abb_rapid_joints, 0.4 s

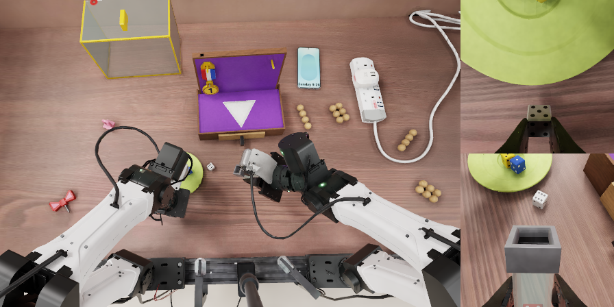R joints 33 81 30 -1 -26 -29, 228 -14 76, 23 66 -72, 94 -34 -1, 22. L joints -24 77 33 -46 -1 -11, 165 184 34, 0 2 -100, -20 -98 -2, 15. Camera 63 33 785, 30 0 -95, -1 -100 -1
T_ROB_R: MoveAbsJ [33.4,81.1,29.9,-0.7,-25.6,-29.0], vmax, fine, tool0;
T_ROB_R: g_MoveTo 21.9;
T_ROB_L: MoveAbsJ [-24.1,77.4,32.7,-46.2,-0.7,-11.0], vmax, fine, tool0;
T_ROB_L: g_MoveTo 15.1;

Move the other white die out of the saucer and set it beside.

T_ROB_R: g_MoveTo 11.3;
T_ROB_L: MoveAbsJ [-24.6,79.6,31.3,-42.6,-0.1,-11.6], vmax, fine, tool0;
T_ROB_L: g_MoveTo 10.7;
